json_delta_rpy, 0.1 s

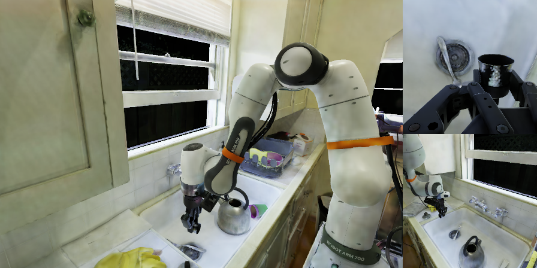R 456 165 50, 2 -3 -100, -28 96 -4, 39. Camera 5 631 621, 64 -72 -28, -74 -67 2

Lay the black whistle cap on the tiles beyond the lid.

{"arm": {"position": {"x": 3.0, "y": 24.5, "z": 2.0}, "rotation": {"roll": 0.5, "pitch": 0.2, "yaw": -0.4}, "grip": 0.01}}
